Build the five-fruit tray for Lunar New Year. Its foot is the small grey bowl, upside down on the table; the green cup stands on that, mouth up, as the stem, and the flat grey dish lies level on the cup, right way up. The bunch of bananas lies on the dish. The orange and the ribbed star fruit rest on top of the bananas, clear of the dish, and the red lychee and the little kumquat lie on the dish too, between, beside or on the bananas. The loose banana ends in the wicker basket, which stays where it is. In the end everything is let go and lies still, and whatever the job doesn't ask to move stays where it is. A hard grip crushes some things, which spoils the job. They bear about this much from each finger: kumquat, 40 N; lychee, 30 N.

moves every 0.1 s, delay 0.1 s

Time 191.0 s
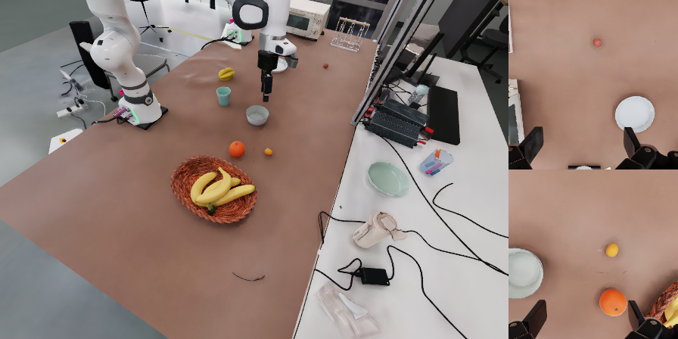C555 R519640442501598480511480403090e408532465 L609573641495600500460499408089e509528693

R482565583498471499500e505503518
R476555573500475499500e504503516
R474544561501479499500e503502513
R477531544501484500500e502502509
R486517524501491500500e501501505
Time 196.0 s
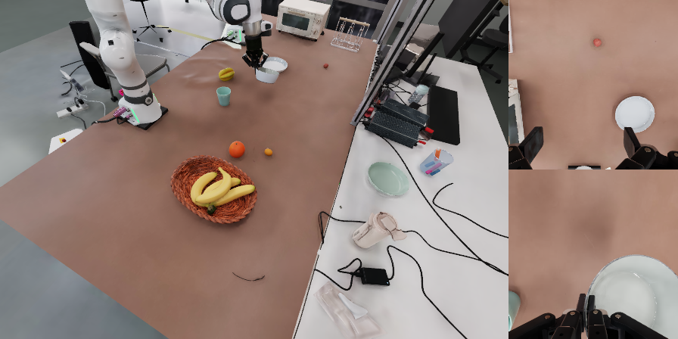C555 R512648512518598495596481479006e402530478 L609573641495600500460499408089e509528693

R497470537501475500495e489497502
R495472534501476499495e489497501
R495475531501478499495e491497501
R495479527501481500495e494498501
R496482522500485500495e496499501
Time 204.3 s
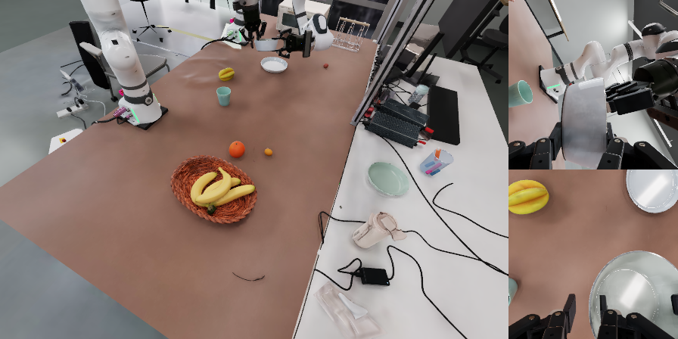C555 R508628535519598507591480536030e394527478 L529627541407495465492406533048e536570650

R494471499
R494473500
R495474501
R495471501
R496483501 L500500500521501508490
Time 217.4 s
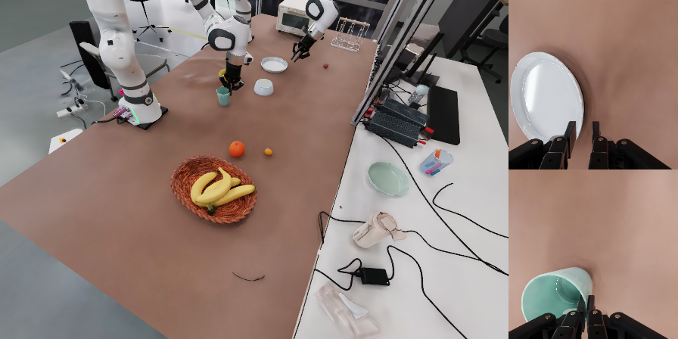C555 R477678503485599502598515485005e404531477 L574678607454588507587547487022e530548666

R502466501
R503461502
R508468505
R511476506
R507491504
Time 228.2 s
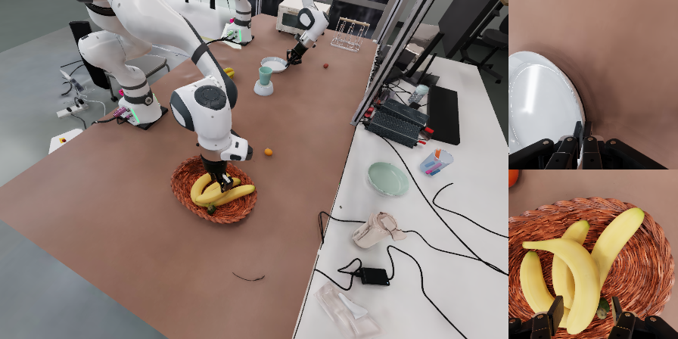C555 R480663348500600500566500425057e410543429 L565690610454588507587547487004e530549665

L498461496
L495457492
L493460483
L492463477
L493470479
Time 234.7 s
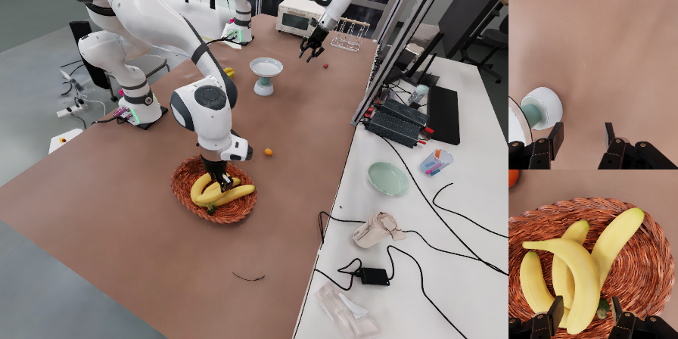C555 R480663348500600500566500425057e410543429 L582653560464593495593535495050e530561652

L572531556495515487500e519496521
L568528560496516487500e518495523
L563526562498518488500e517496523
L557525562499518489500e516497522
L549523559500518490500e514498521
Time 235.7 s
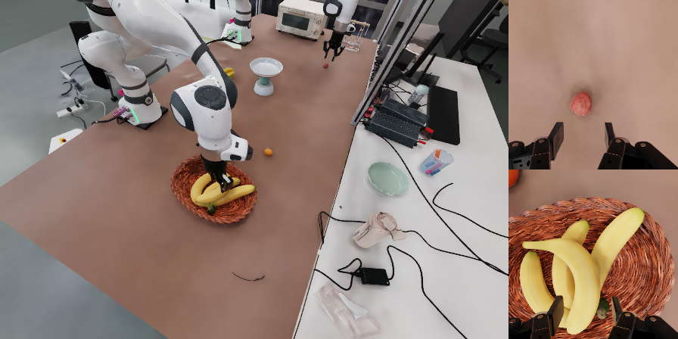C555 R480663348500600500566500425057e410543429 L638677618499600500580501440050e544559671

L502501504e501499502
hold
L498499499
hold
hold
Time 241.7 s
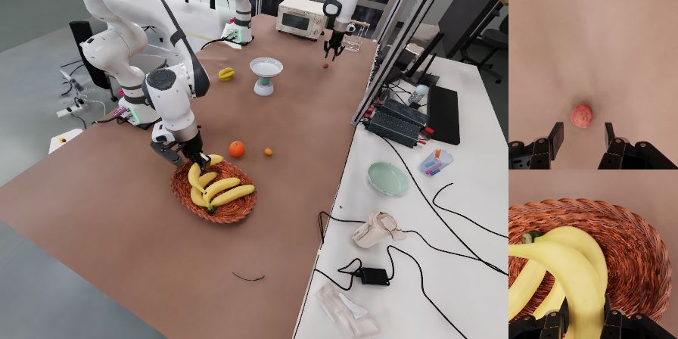C555 R459665367509599496422510562037e398530447 L639678620500600500579500438050e545558672

R482505516499517497490
R486515513499514498490
R489524510499511499490
R496531504500506500490
R501532500
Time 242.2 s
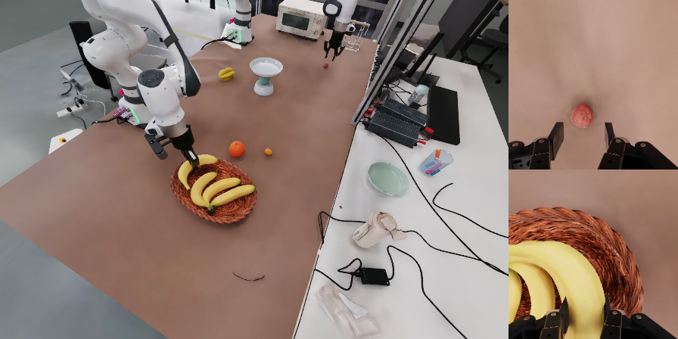C555 R452672373511599493440512579037e394529449 L639678620500600500579500438050e545558672

R503521498
R501511498
hold
R500501500
R499501500500500499514
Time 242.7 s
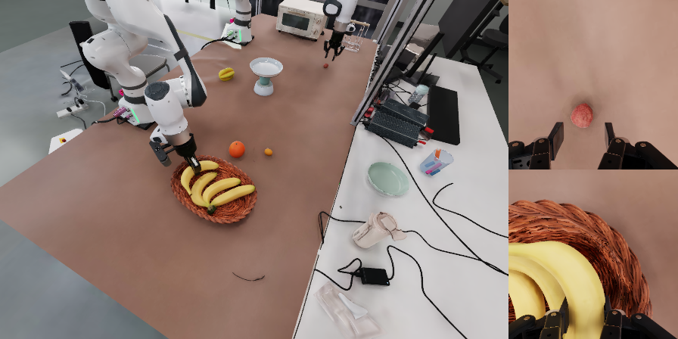C555 R452680373511599493440512579037e402532446 L639678620500600500579500438050e545558672

R499500500500500499512
R500500500500500500512
hold
R499489501
R497479501
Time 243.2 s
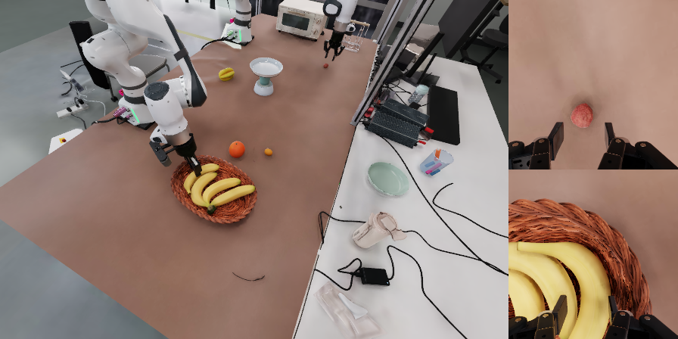C555 R452680373511599493440513579049e400531446 L639678620500600500579500438050e545558672

R496465503500500500506
R495461504500500500506
R496466503500500500505
R497473502
R499488500
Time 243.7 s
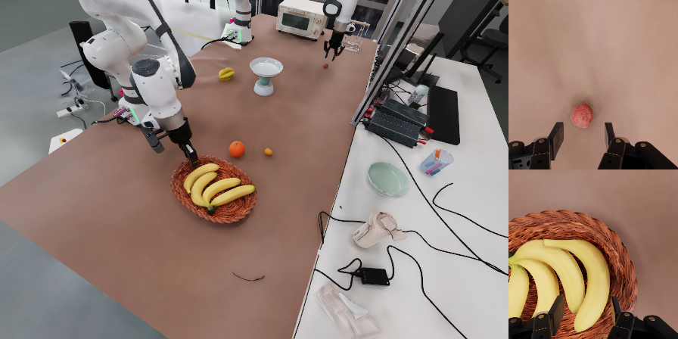C555 R451663374513599493440513579056e386526452 L639678620500600500579500438050e545558672

R499497500
R499502500
hold
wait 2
R502501497500501501500e504501499
R510501492498504502500e511502497
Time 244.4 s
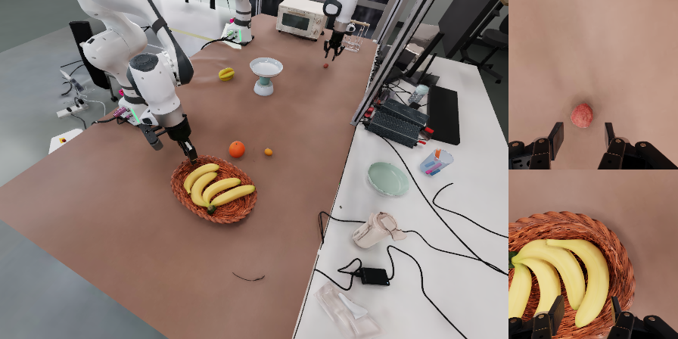C555 R451661374512599493440513579056e385526452 L639678620500600500579500438050e545558672

R521501487497507503500e520505493
R531503485496510504500e527507490
R537507486496512503500e530510485
R541510488497512502500e528512482
R543512493498512500500e524513480
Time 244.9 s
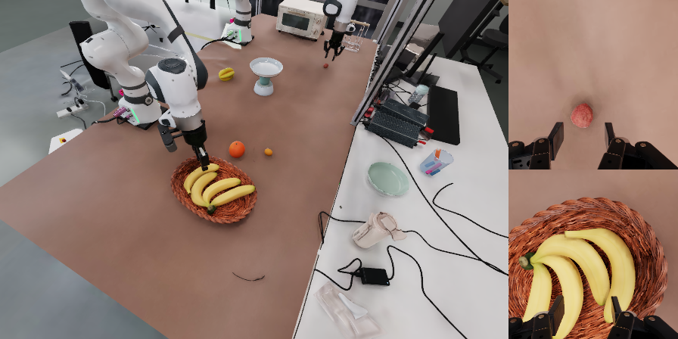C555 R465663368506599486453515587056e395529448 L639678620500600500579500438050e545558672

R540511496499511499500e519512480
R533508499499508498500e514510484
R520505500500505498500e507506490
R507501499e502502496
hold
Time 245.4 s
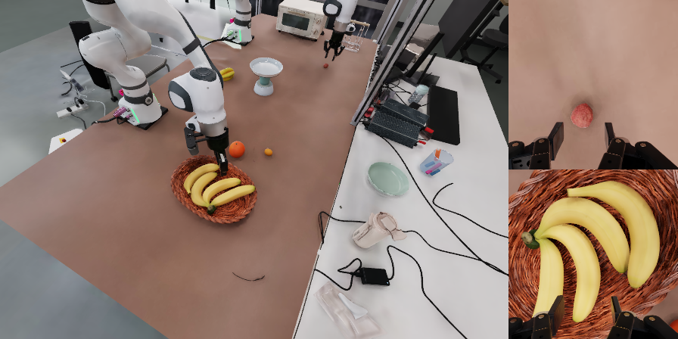C555 R480668368506599484467517593056e403534441 L639678620500600500579500438050e545558672

hold
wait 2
R500509497
R499519494500500501500
R501528492
R502529492
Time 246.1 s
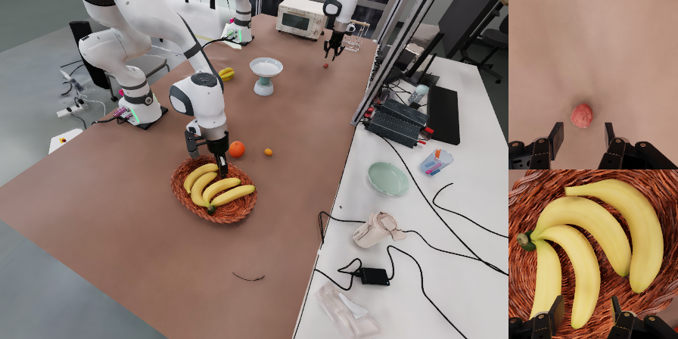C555 R480673366505599484467517593056e405536438 L639678620500600500579500438050e545558672

R503526494
R502525494
R503526494
R502526494
R502517495
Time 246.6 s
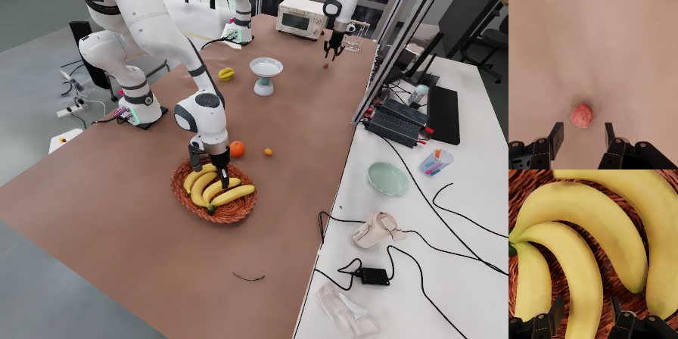C555 R481686364505599484467516593056e412543432 L639678620500600500579500438050e545558672

R501508497
R501501498499501500470
R500500500499501501470
R500500500499500500474
R500500500500500500482
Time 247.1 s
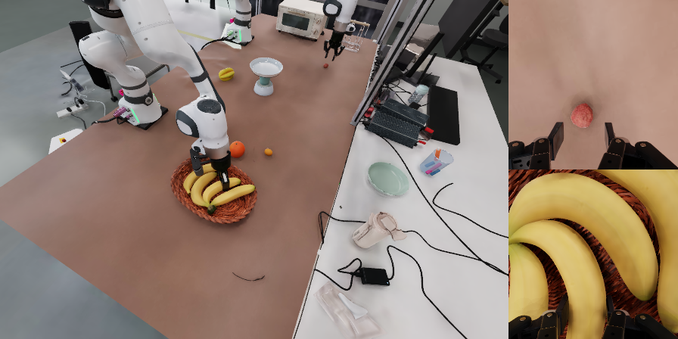C555 R481690363505599483468517593043e414545430 L639678620500600500579500438050e545558672

R500499500500500500482
R500499500500500500482
R500486500
R500472500
R499456501
R499451502
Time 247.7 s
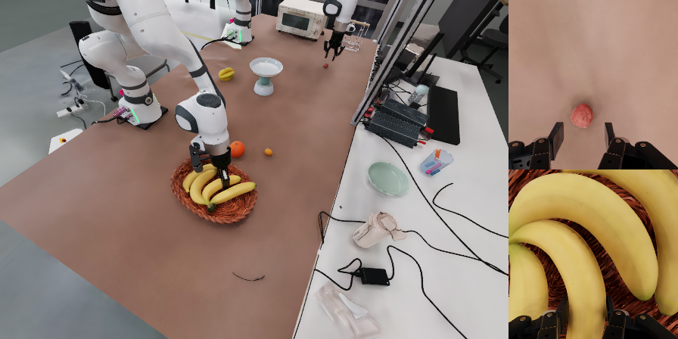C555 R482682363505598483468518593043e411542433 L639678620500600500579500438050e545558672

R499458502
R499466502
R500484501
R500496500
R500503500
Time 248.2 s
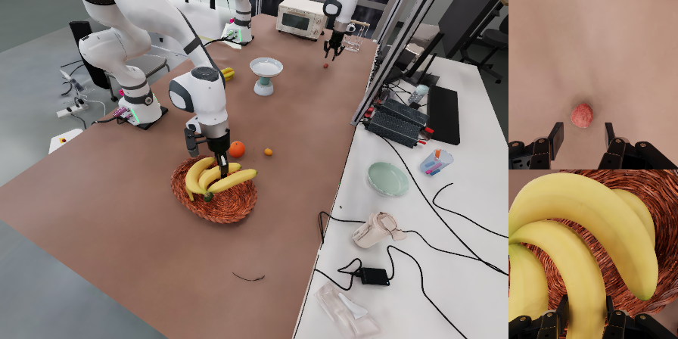C555 R481665363505598483468517593043e404535440 L639678620500600500579500438050e545558672

hold
hold
hold
hold
R504498504500498500490e500500501
R515495516500492500490e502498506
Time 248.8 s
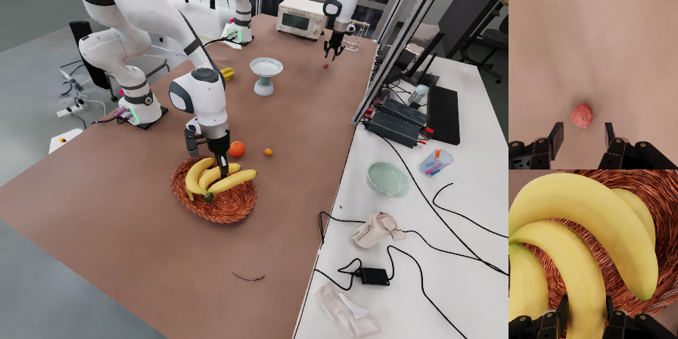C555 R482666363505598483467517593043e404535440 L639678620500600500579500438050e545558672

R529490534500485501490e503496513
R540485553501478502490e503494521
R545480569501472502490e502493526
R547477582501467502490e500492529
R545476596500463502490e497492530
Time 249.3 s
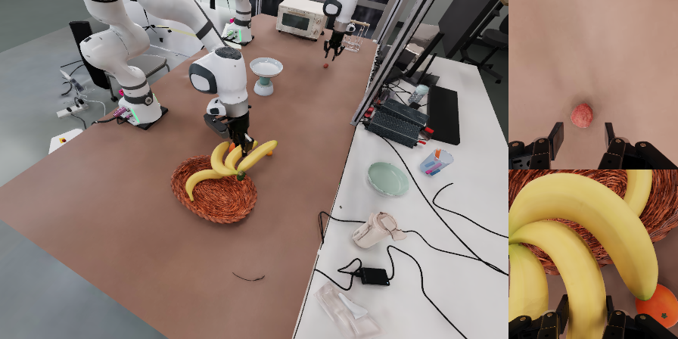C555 R500659388509599486433516573043e405533448 L639678620500600500579500438050e545558672

R540475608500460502490e493492531
R532473615501458501490e489492530
R520473619501457501490e486492528
R509473618501458501490e483493525
R498475615501459501490e482494521
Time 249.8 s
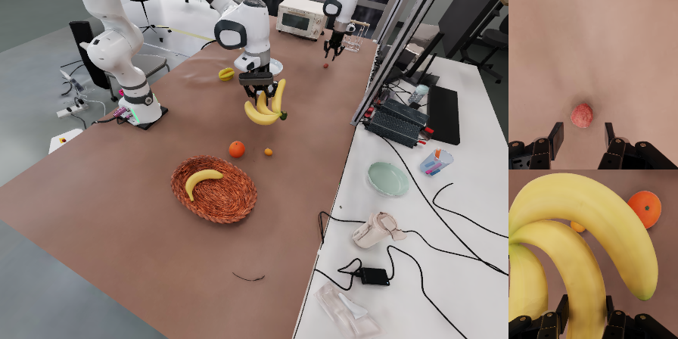C555 R517645449514599496401514503043e401529463 L639678620500600500579500438050e545558672

R489476607501461500490e482494516
R483478596501465500490e482495512
R478481582501469500490e484496509
R478485566502475500490e487497506
R482489545501482500490e490498503
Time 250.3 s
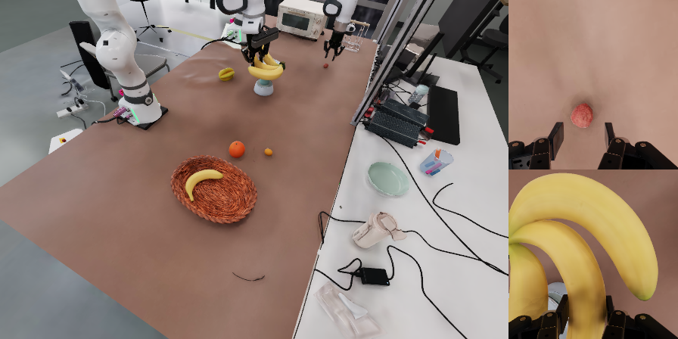C555 R510634501514599507421515441043e392526471 L639678620500600500579500438050e545558672

R488494524500489500490e494499501
R495498507500496500490e498500499
R499500498
R500500497
hold
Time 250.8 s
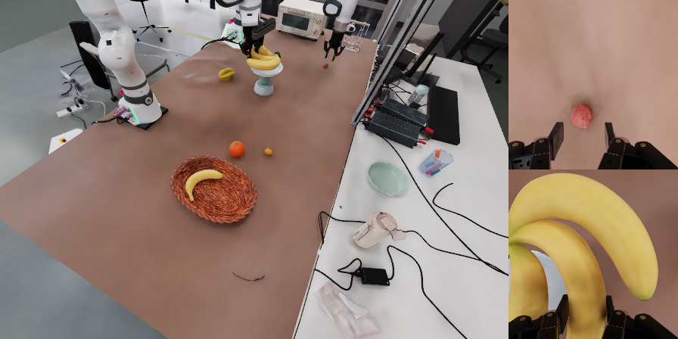C555 R506631510513599510429516431043e390526472 L639678620500600500579500438050e545558672

hold
hold
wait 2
R502501513
R505502526
R508503535499500501490
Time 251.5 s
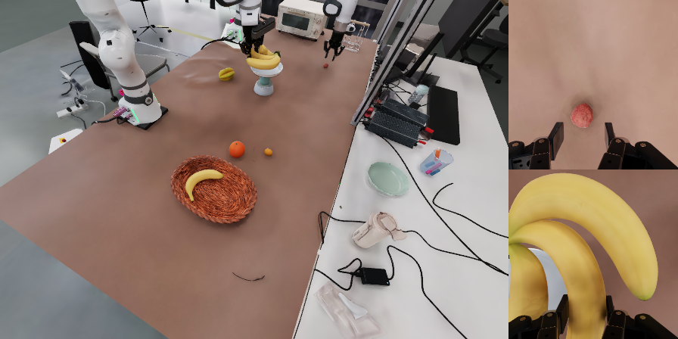C555 R506631513513599510429516431043e390526473 L639678620500600500579500438050e545558672

R510503533
R510502530
R509501532
R509503532499501501490
R509503532
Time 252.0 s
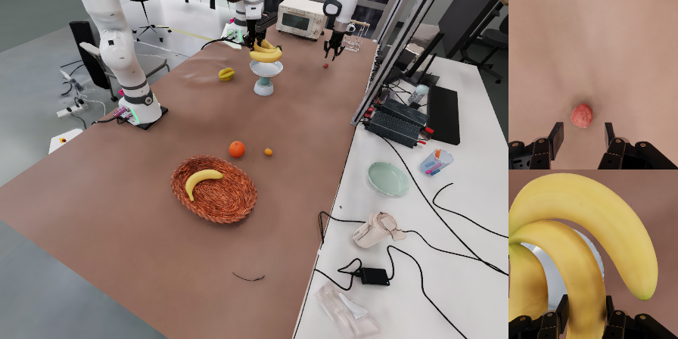C555 R510632531512599509429515431043e398529478 L639678620500600500579500438050e545558672

R509504532
R509506532499500501490
R507517523
R506527514
R503534503
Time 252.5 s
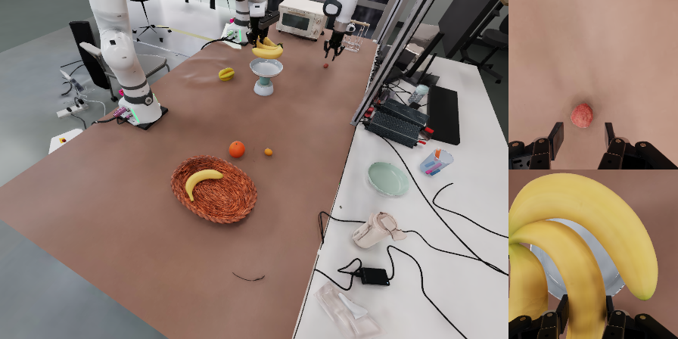C555 R513637546510599508429513431043e407533483 L639678620500600500579500438050e545558672

R502534501
R501533500
R502532501
R502522501
R501511501
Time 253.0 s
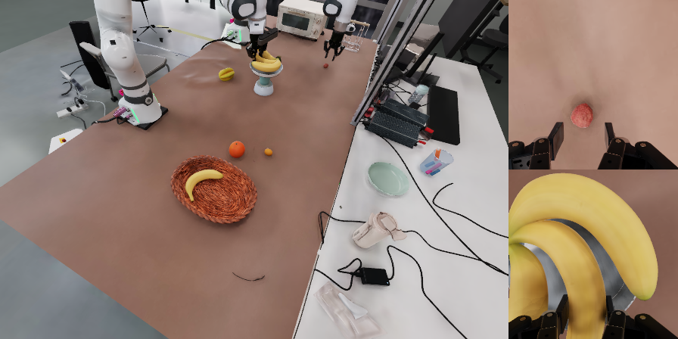C555 R513654546510599508428513431043e413537486 L639678620500600500579500438050e545558672

R501502500
R500502500
R500502499500500500514
R501501499500500500509
R501500500500500500509
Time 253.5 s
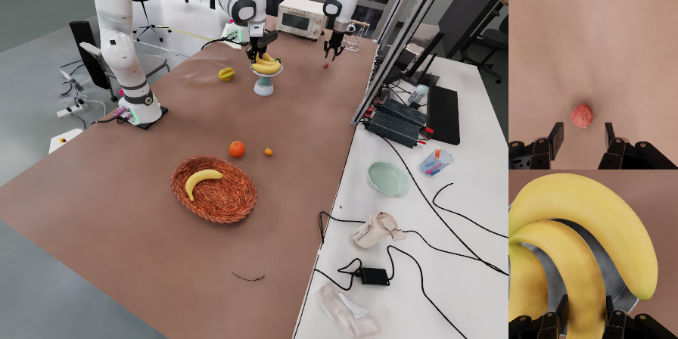C555 R513656546510599508428513431047e414537487 L639678620500600500579500438050e545558672

hold
R499486499
R497471497
R496452497
R496447498
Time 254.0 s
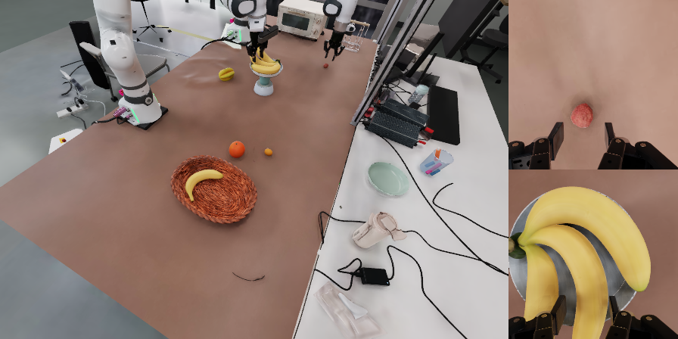C555 R513647546510599508428513431052e411535485 L639678620500600500579500438050e545558672

R499455500
R500464500
R500483500
R500495500
R500503500
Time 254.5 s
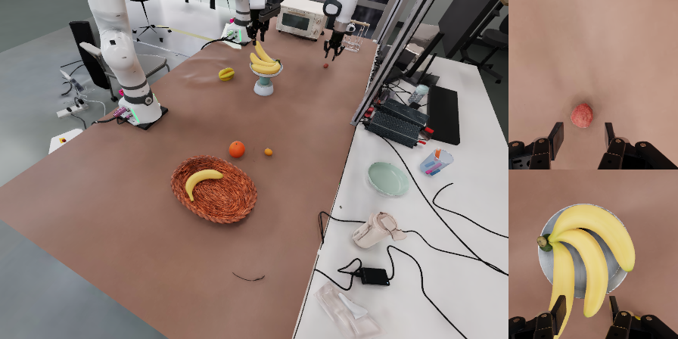C555 R512629545510599508428513431052e404532482 L639678620500600500579500438050e545558672

R501502501
hold
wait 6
R503502496e501500499
R510506484500499500500e505502498
R521513467499497500500e511504496
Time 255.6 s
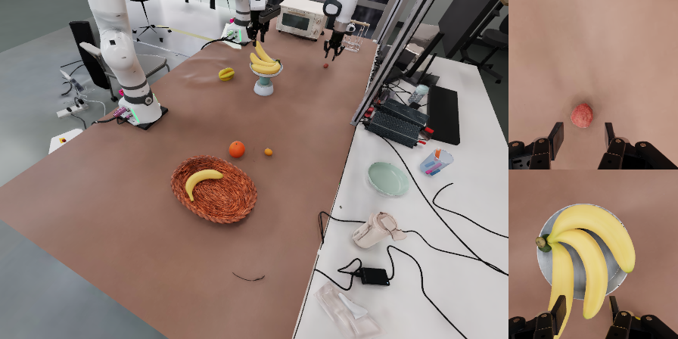C555 R513630544510599508429513431052e406532482 L639678620500600500579500438050e545558672

R529520450498497500500e517507493
R534525437497496501500e522509490
R535529424497495501500e524511487
R534531413497495501500e526513483
R529535404497494501500e526514478
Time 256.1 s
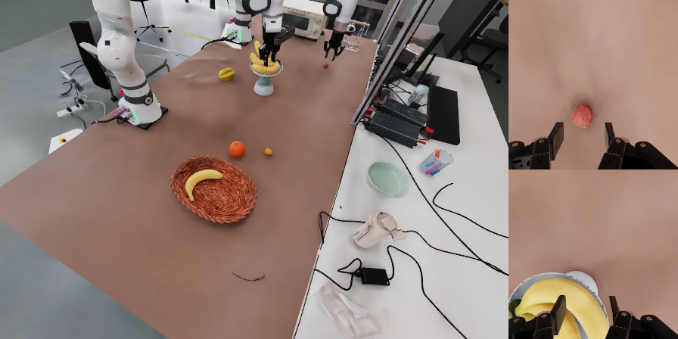C555 R529642512508600505434509426052e415536477 L639678620500600500579500438050e545558672

R523537398497494502500e525515474
R516538394498494502500e524517472
R507538393498493502500e521517470
R498536398498493502500e517517468
R491534405499494502500e514516468
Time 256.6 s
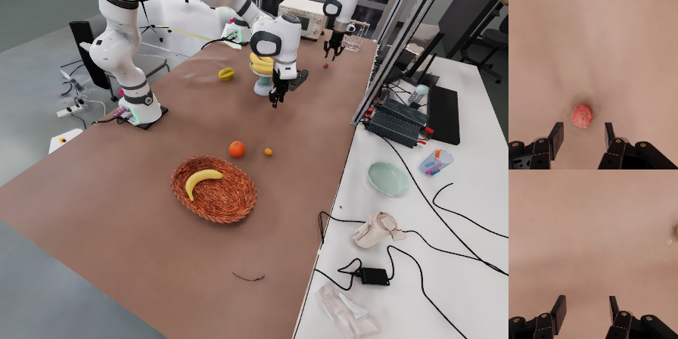C555 R537662457504600501442503418052e427545463 L639678620500600500579500438050e545558672

R487531413499495502500e511516470
R484528425499495502500e508514473
R484522442499496502500e505512478
R487515459499497502500e503509484
R492508476e502505492
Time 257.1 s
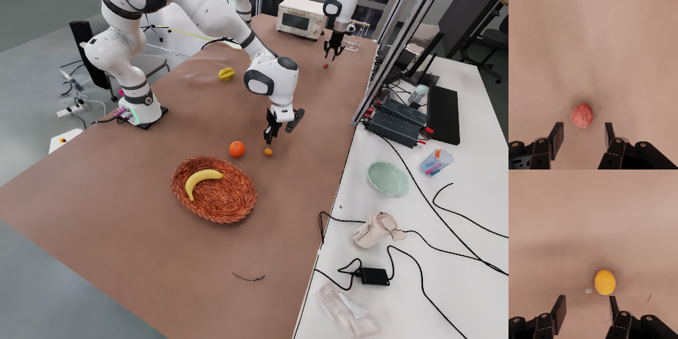C555 R530677417500600500449501414052e432552448 L639678620500600500579500438050e545558672

R498502492e501502498
hold
hold
hold
hold
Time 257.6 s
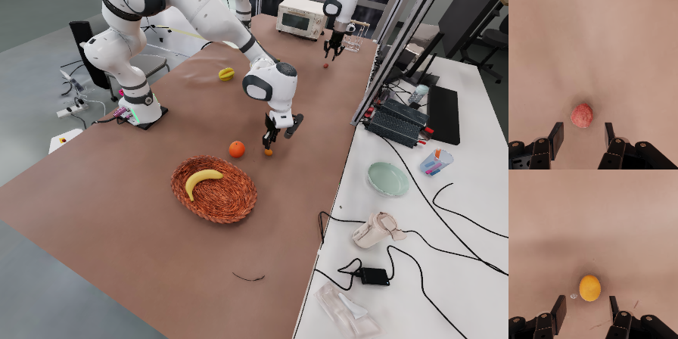C555 R529679413500600500450500413052e433553446 L639678620500600500579500438050e545558672

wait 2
R499513500500498500500
R499527500
R501537500
R502536499
R502520499
R502509500
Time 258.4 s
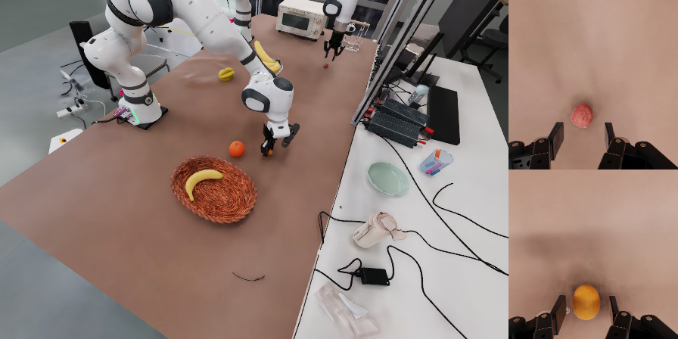C555 R528692413500600500451500413052e436558445 L639678620500600500579500438050e545558672

R502501500500499500477
R501500500500499500477
R501500500500499500480
R501500500500500500491
hold
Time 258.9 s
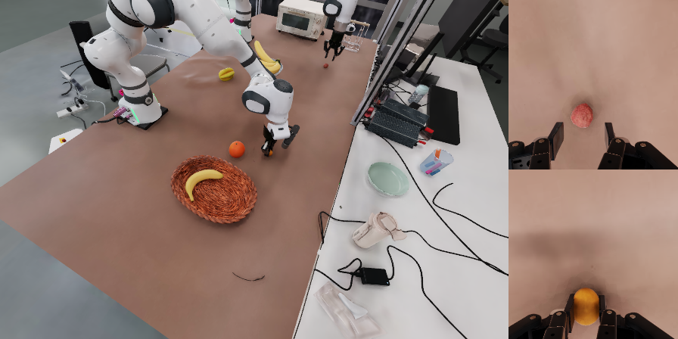C555 R528693413500600500452500412028e437559445 L639678620500600500579500438050e545558672

R500499500
R500489500
R500479500
R499466503
R498462506
R498469512
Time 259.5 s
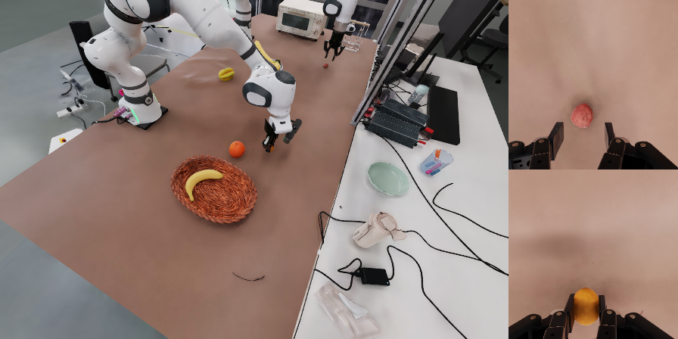C555 R529683413500600500452500412028e434555446 L639678620500600500579500438050e545558672

R498477515
R498491509
R498498502
R499501498
hold
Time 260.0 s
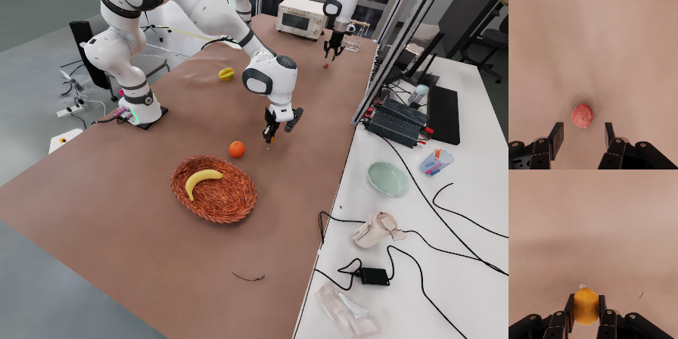C555 R528675417499600500452500413028e431550448 L639678620500600500579500438050e545558672

hold
hold
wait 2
R503498508500497500500e501500503
R513490533500489500500e502498512
R523479569500480500500e503495527
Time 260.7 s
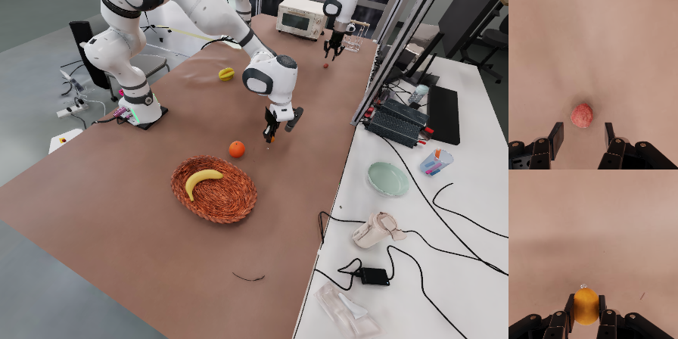C555 R530675420500600500456500410028e431550451 L639678620500600500579500438050e545558672

R527467604500472501500e501492540
R522460626500466501500e498491548
R512456638500461501500e493491551
R497454647500459500500e488490551
R481453648500459500500e482490549
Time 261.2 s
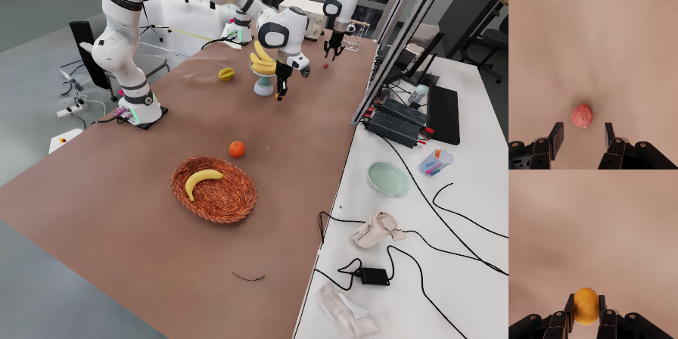C555 R539656482500600500516500401028e429546471 L639678620500600500579500438050e545558672

R466454639500461501500e479491544
R458459621499465501500e479493538
R457465598499470500500e480494530
R462474570500477500500e483495520
R476484537500487501500e490497511
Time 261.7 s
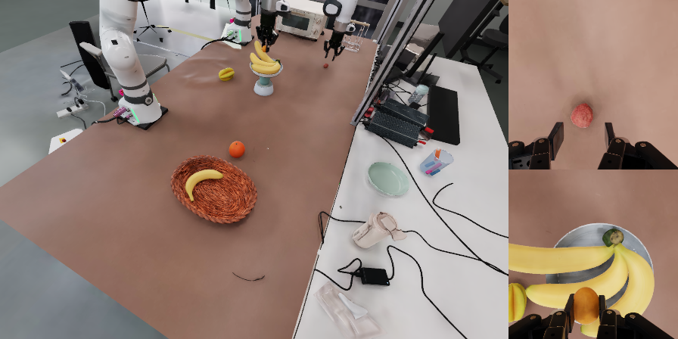C555 R520635548500600500574500432028e419542491 L639678620500600500579500438050e545558672

R493494509500496501500e497499503
hold
hold
R499500502
R499500502
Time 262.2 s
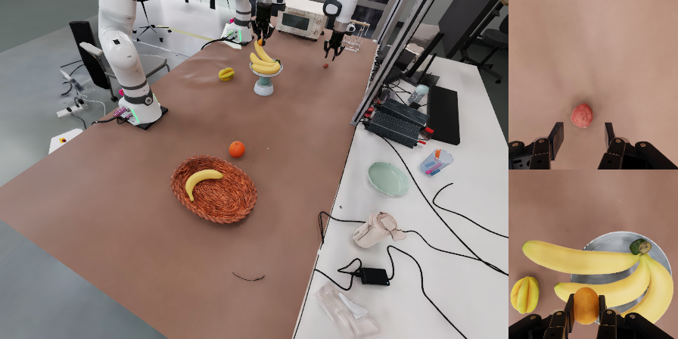C555 R516633553500600500578500438028e417542493 L639678620500600500579500438050e545558672

hold
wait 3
R500509501
R500518502
R500525502
R500525501
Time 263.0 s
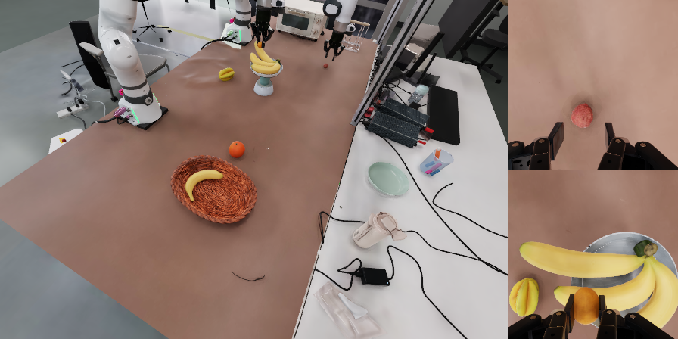C555 R516637554499600500578500438028e418543494 L639678620500600500579500438050e545558672

R500522500
R500521500
R500515501
R500509500
R500503500
